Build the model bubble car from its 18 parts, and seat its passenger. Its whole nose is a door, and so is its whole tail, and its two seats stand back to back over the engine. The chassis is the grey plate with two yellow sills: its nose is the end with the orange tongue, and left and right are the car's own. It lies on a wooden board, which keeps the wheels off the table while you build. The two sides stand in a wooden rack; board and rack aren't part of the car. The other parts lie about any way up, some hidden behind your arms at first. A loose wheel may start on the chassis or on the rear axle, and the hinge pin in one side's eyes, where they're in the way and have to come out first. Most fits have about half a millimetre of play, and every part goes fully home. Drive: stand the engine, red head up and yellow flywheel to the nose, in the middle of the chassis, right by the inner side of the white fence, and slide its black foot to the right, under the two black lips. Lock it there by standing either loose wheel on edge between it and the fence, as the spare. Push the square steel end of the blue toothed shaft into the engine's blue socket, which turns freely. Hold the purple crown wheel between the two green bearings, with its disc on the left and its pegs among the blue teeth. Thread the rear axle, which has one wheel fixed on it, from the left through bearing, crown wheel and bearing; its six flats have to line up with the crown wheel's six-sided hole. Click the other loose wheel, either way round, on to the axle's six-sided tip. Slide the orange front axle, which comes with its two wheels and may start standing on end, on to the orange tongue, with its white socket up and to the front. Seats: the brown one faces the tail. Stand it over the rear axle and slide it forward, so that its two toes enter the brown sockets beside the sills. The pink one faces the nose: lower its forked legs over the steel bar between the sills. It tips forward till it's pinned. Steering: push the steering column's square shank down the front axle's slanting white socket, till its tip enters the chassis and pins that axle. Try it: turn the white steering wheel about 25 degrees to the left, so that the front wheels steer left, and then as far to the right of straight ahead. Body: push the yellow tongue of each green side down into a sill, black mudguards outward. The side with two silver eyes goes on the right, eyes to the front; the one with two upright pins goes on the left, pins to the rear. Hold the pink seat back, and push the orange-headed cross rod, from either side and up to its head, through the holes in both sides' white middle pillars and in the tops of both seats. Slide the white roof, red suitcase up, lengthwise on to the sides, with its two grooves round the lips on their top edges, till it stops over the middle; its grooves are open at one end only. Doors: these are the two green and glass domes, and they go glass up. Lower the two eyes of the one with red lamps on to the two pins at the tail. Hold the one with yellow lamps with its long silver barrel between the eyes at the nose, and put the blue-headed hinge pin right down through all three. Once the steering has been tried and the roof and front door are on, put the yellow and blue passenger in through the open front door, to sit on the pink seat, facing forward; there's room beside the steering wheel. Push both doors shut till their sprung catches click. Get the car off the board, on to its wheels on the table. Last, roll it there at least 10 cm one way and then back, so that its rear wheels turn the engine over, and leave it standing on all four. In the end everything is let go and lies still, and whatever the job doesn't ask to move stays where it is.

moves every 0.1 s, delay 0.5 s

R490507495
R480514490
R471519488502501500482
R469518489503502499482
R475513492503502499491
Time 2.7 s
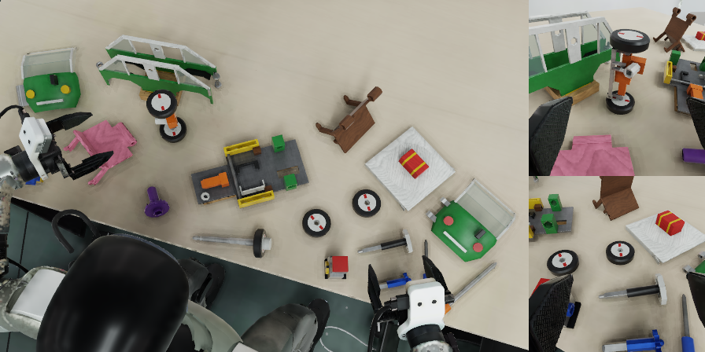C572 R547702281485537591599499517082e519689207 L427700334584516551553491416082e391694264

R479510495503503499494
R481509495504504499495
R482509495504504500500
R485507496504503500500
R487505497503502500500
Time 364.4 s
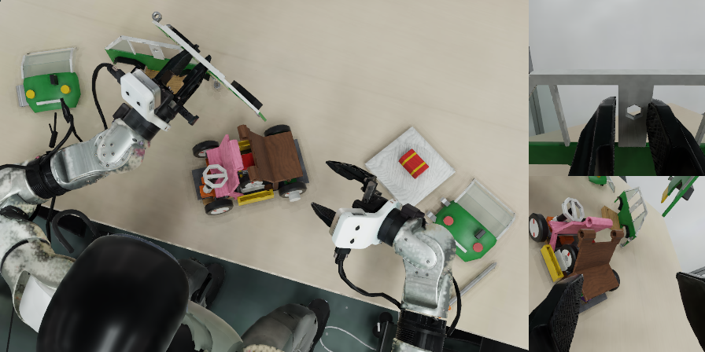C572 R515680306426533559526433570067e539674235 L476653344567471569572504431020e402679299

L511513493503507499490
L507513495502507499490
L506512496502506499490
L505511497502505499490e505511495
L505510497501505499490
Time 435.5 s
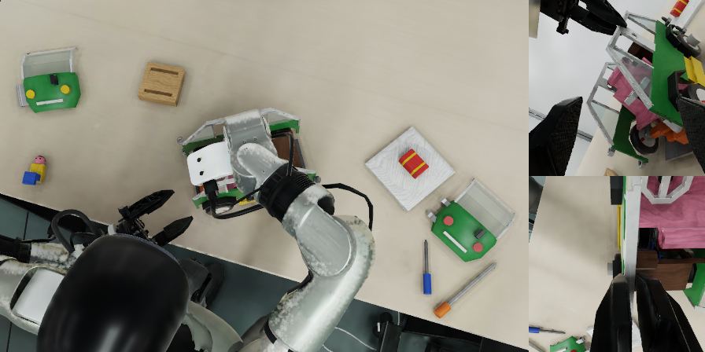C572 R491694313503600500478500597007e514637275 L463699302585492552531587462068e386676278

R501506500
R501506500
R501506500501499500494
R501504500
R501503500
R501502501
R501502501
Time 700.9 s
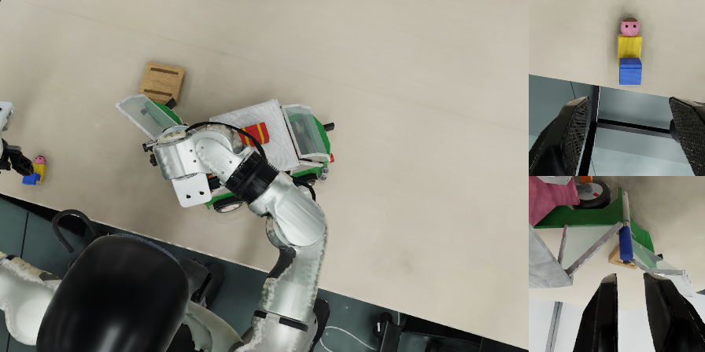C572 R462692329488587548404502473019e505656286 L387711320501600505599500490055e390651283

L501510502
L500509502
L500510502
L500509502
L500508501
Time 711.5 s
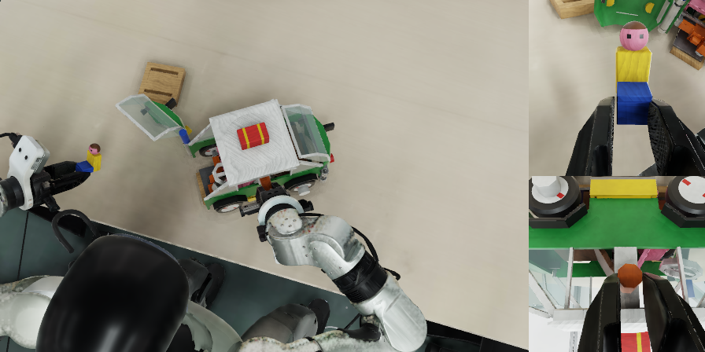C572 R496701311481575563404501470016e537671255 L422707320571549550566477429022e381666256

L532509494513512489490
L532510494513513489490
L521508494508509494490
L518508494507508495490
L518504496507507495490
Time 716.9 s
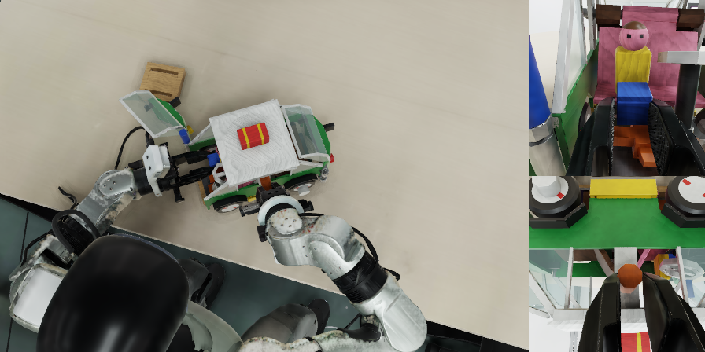C572 R496701311481575563404501470016e537671255 L474713326595498530530495405022e405704274

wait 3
L503501501
L505502502
L504504502
L502505501
L500504500
L500505499
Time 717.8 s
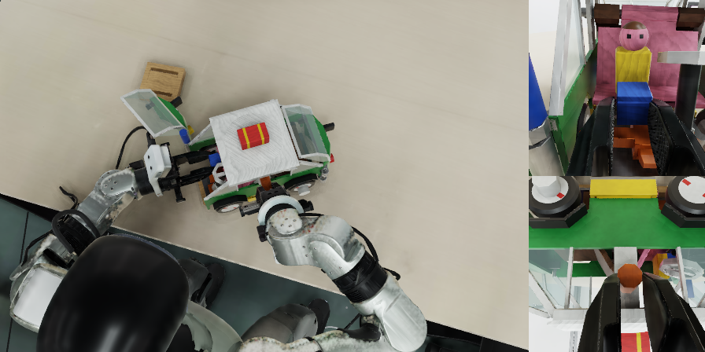C572 R496701311481575563404501470016e537671255 L475713326596499530529495405022e406704275

L500505499
L500505499
L500504499
L500504499
L500505499
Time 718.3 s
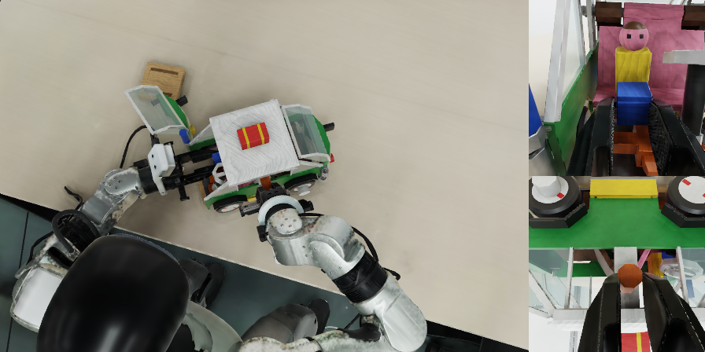C572 R496701311481575563404501470016e537671255 L476713327595498530530496405022e407705275

L500505499
L500504499
L500504499
L500504499
L500503499
L500503499
L500503499
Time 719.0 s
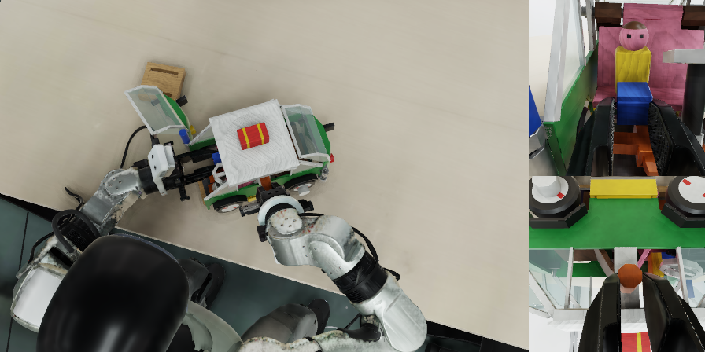C572 R496701311481575563404501470016e537671255 L476713327595497530530496405022e408705275

L499502500
L499502500
L500502500
L500502500
L499502500
L499502500
L500502500
L500502500
L499501500
L499499500
L500499499499500500514
L500500499500501500506
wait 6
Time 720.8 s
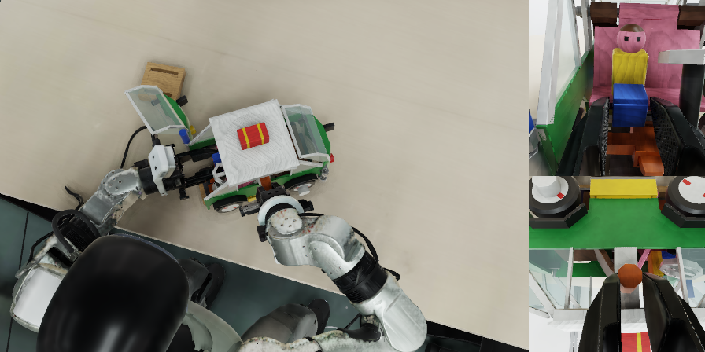C572 R496701311481575563404501471016e537671255 L476713326596497529529497404028e407705275

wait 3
L496499500
L492498498
L489497497
L489493496
L486483497504500496500
L481484496504500496500
L480484495505500496500
L483483496506501495500
L486484497506501495500
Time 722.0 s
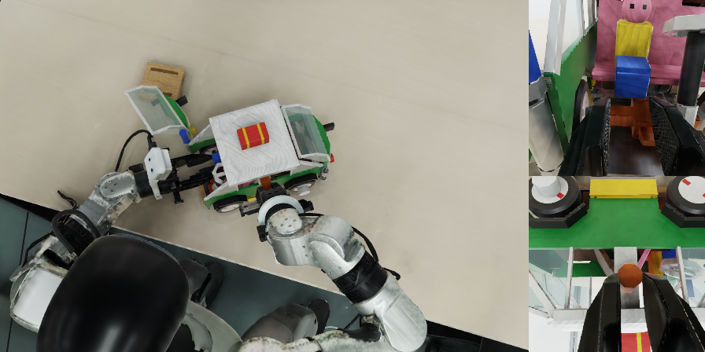C572 R496701311481575563404501470016e537671255 L473717325595503530530493405027e405704274

L491485500505500496500
L492488500504500497500
L492488500505500497500
L492487499505500497500
L492488499505500497500
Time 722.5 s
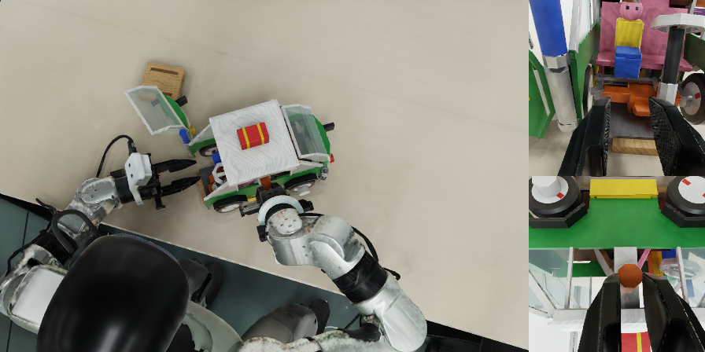C572 R496701311481575563404501470016e537671255 L465716322596502529530492405027e401702270

L492488499505501497500
L493487499505501497500
L494489501504500498500
L497489501504500498500
L499489501505500497500
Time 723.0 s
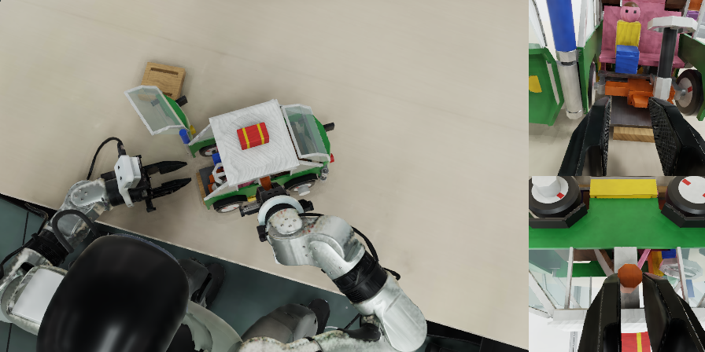C572 R496701311481575563404501470016e537671255 L461716322595502530530492405027e399701268

L500489501505500497500
L500489502505500497500
L500490502504500498500
L500491501503500498500
L501493500
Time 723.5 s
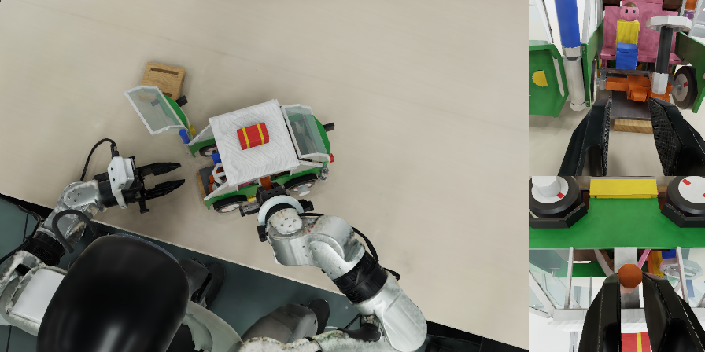C572 R496701311481575563404501470016e537671255 L459716321595502530530493405027e398700267

L500496500
hold
hold
hold
hold
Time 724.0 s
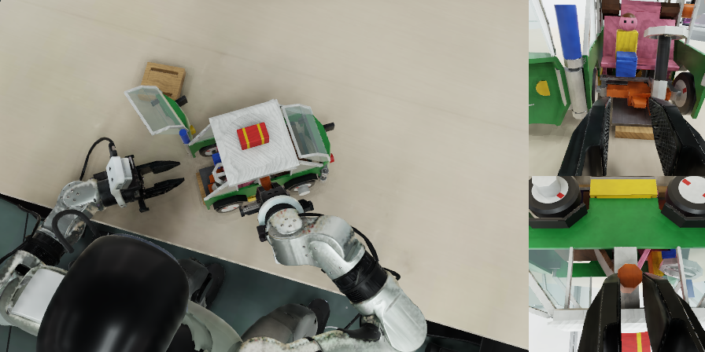C572 R496701311481575563404501470016e537671255 L459714321596499530529495405027e398700267

L496485498502501501500
L493470496505501503500
L491465497511502506500
L491466499516503508500
L488471503518503511500
L486474504518503513500
L485478506518503513500
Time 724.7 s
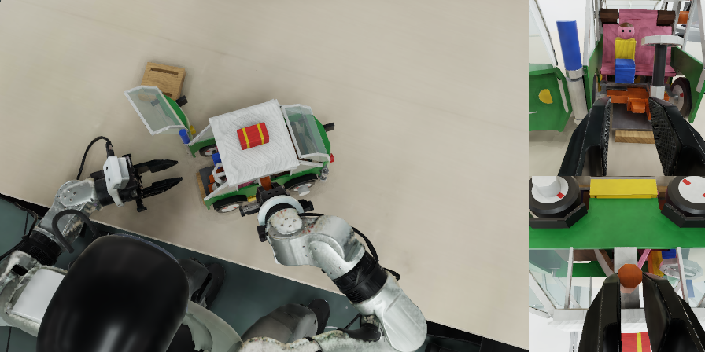C572 R496701311481575563404501470016e537671255 L458710321596499529529498404027e396698267

L485480507518504513500
L485484509519505513504
L484487510519505513500
L484491512520504511500
L485493512521504510500
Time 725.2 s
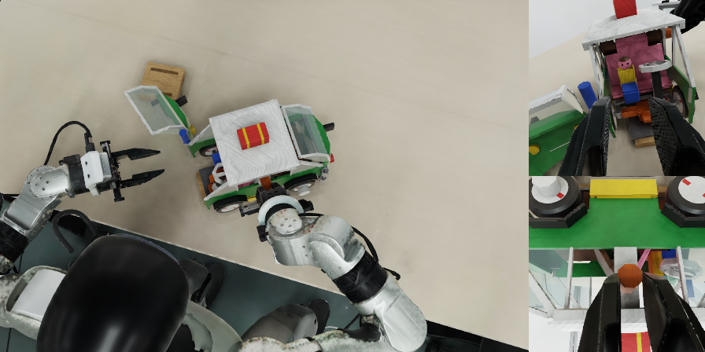C572 R496701311481575563404501470016e537671255 L453697320597508524522523405027e388688268

L487496512521503509500
L487498512521503508500
L489499512522504507500
L489500512522504506500
L490503511521503506500
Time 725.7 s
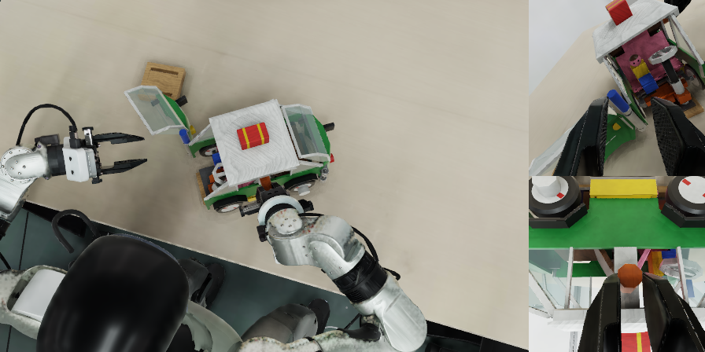C572 R496701311481575563404501470016e537671255 L447691323596519520507552415030e386683272

L491505510520503506500
L493505510521503506500
L494506510521503506500
L496508511521502507500
L497508511521502507500
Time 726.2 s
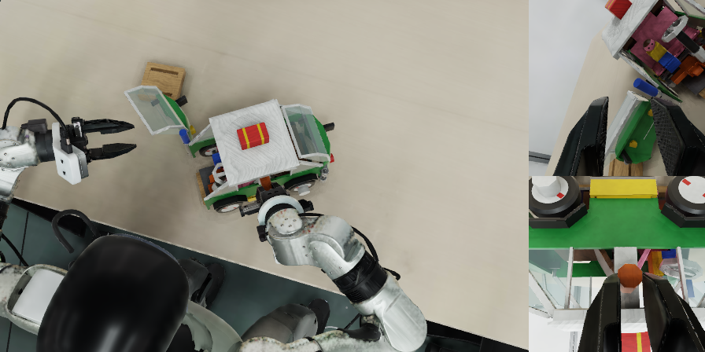C572 R496701311481575563404501470016e537671255 L444689328596521520495578437030e389685277

L499508509515501506500
L500508508509500504500
L501507507505500503500
L502506507504500502500
L502506507504500502500
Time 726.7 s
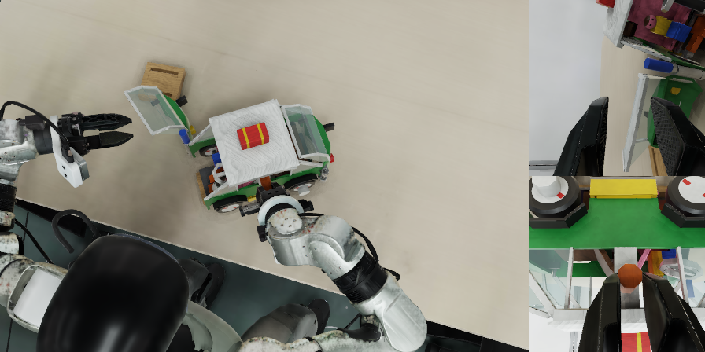C572 R496701311481575563404501470016e537671255 L442690332595522521486593467030e393689282

L501505505
L500503504
L500501503
L500499503
L500499502
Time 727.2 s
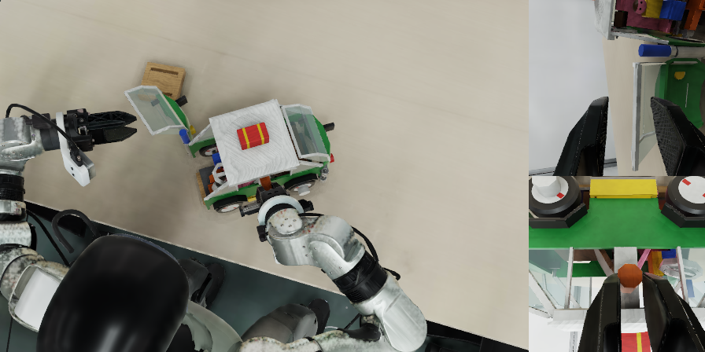C572 R496701311481575563404501470016e537671255 L443693334594525522479596481030e397691286

L500499502
L500499502
hold
hold
hold
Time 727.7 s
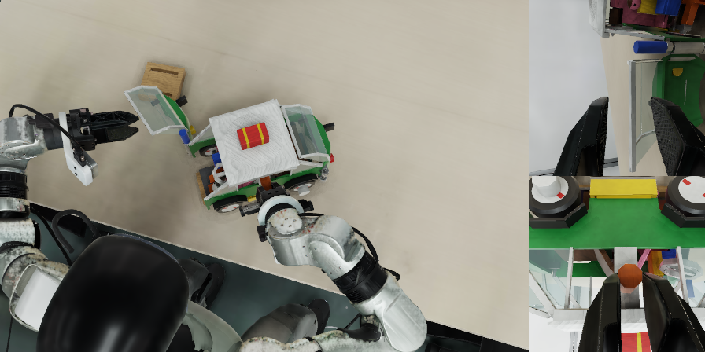C572 R496701311481575563404501470016e537671255 L443694335594526523478596482030e398691287

hold
L506503502499500499490
L511505503499500498490
L510505503499501499494
L507504503
L507504502
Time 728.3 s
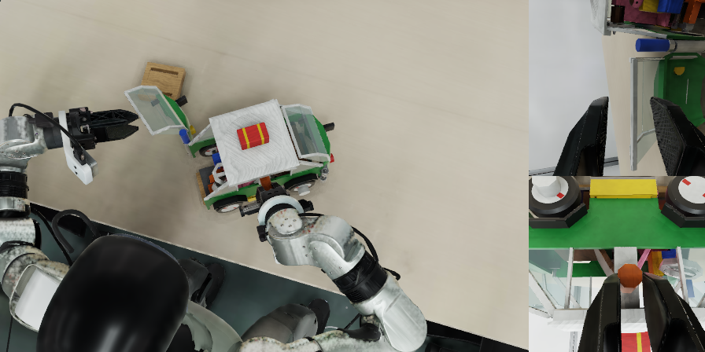C572 R496701311481575563404501470016e537671255 L443694335594525523479596482030e398691287

L508505501
L509503501
L509501501
L509501501
L506501501
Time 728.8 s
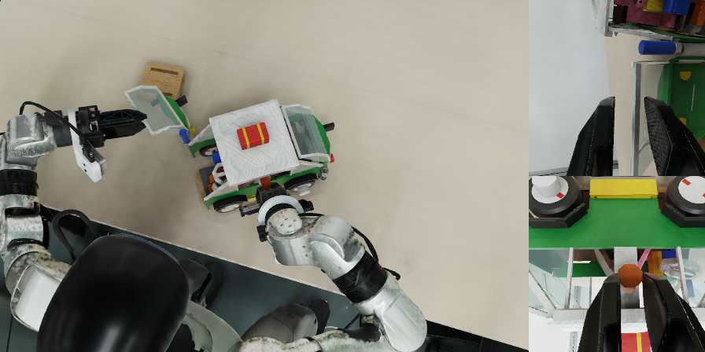C572 R496701311481575563404501470016e537671255 L447695337595523523481596482021e401693288

L503500501500500500479
L501499500500500500479
L501499500500500500492
hold
hold
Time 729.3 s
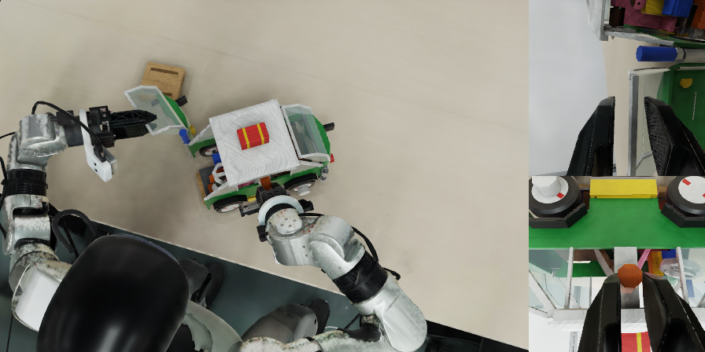C572 R496701311481575563404501470016e537671255 L450697337595524522480596481021e403694289

hold
hold
hold
hold
hold
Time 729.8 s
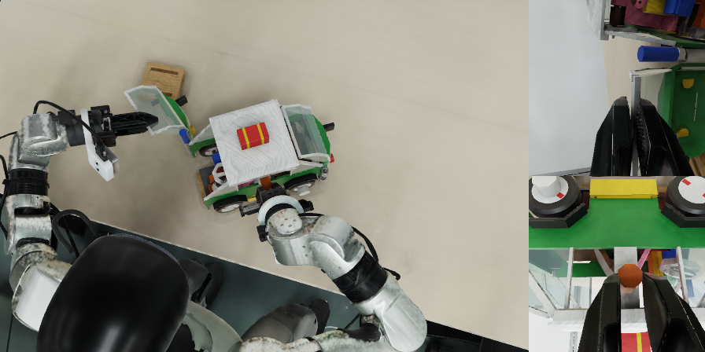C572 R496701311481575563404501470016e537671255 L451696337594524522480596481005e404695289

L500500494499494498508
L498500489498487497500
L499499487498482497500
L500499488498481498500
L501499488498481497500
L502499487498482497500
L503500488499483498500
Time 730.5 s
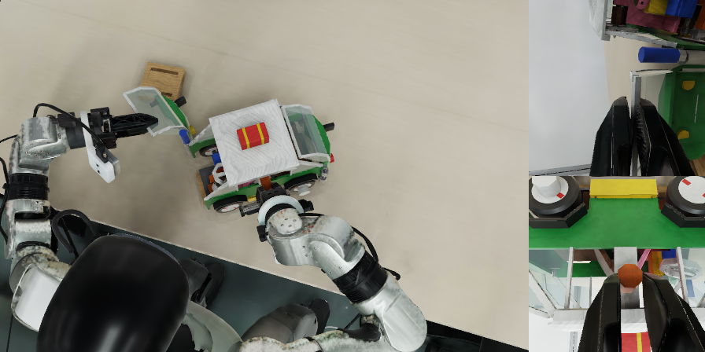C572 R496701311481575563404501470016e537671255 L451696336594522526484596478005e404697286

L504500490500485498500
L504500492500487499508
L502501495500493500500
L503501495500494500500
L505501495500493498500
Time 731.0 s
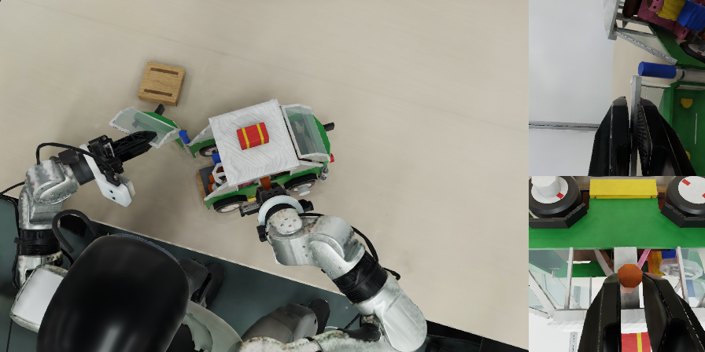C572 R496701311481575563404501470016e537671255 L451696330584517551498596471006e408706268

L506501494500491498500
L506501493500491498500
L505501495500495500500
L504501496
L503502498
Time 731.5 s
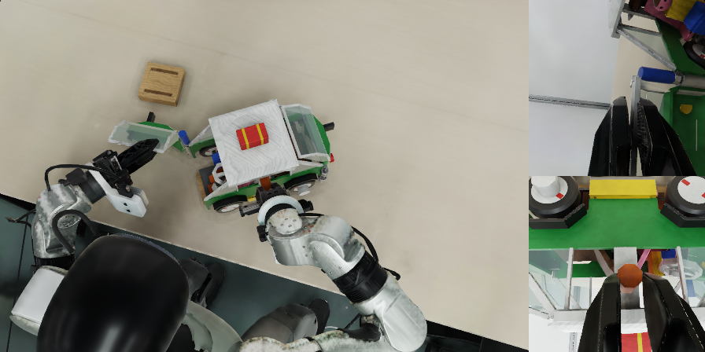C572 R496701311481575563405501470016e537671255 L452696327575514565507596472006e416710258

L502502498
L502502498
L502502498
L502501498
L502501498
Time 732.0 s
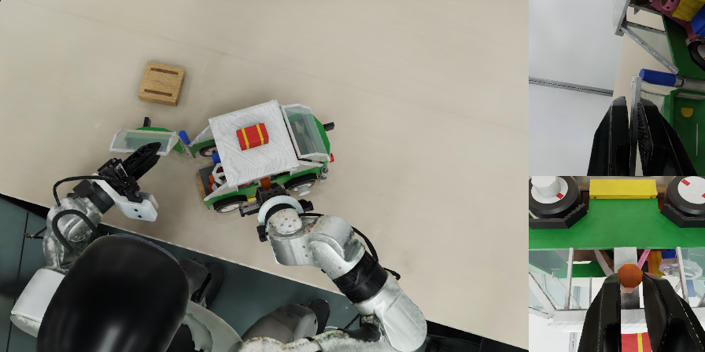C572 R496701311481575563405501470016e537671255 L453696326569513571511596473007e421710253

L502501498
L502501499
hold
hold
hold
hold
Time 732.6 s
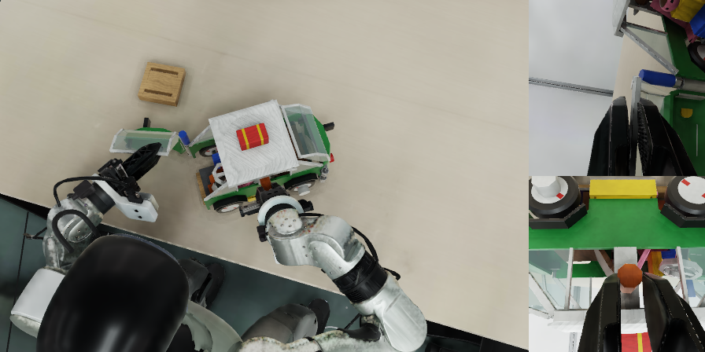C572 R496701311481575563405501470016e537671255 L453696326569513571511596473007e421710253

hold
hold
hold
L499501500500500500514
L499501500500500500514
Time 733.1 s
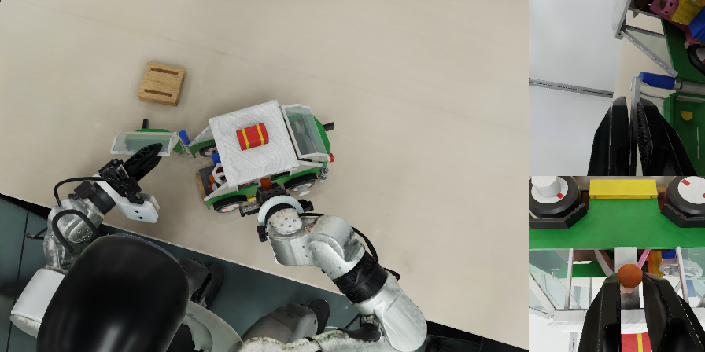C572 R496701311481575563405501470016e537671255 L454696326570512571510596473006e421710253

L499499500500499499508
L499498501
L499498501
L499498500
hold
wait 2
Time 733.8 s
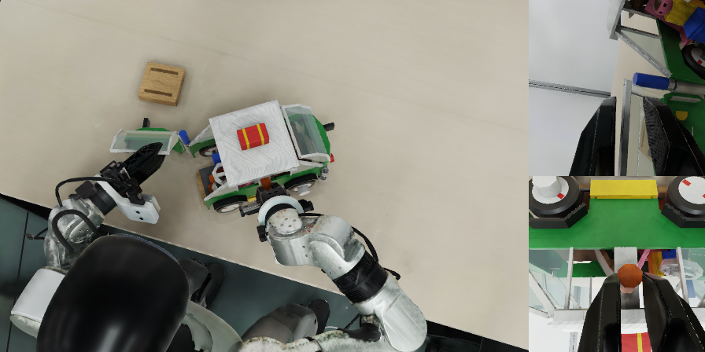C572 R496701311481575563404501470016e537671255 L454697326570514570510595472019e421710253

hold
hold
L493498493
L486497486
L481489483
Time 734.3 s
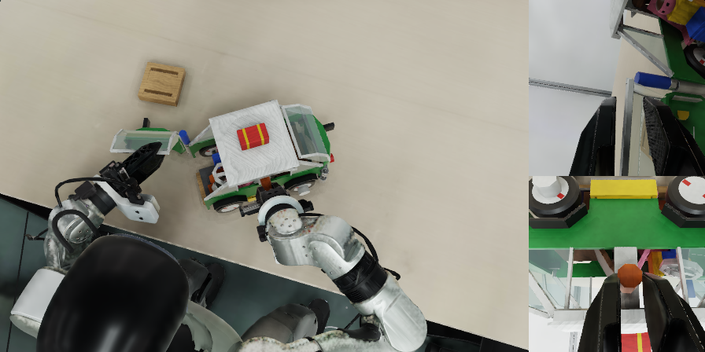C572 R496701311481575563404501470016e537671255 L454696326569513571510595472019e421710252

L481482484
L486474495499504497500
L491469506497507494500
L496471515492511492500
L498478518487513491500
L498486523483513493494
L498488525481513495494
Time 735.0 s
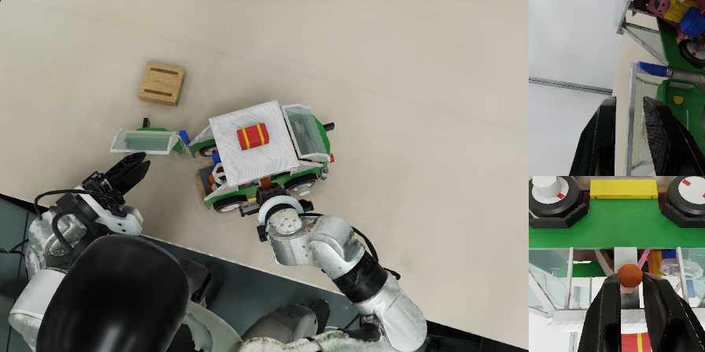C572 R496701311481575563404501470016e537671255 L448693320570513570510596472019e415708250

L498492525480512499493
L497495525479511502500
L496500523478508505500
L495502522478506507500
L495505519479505508500
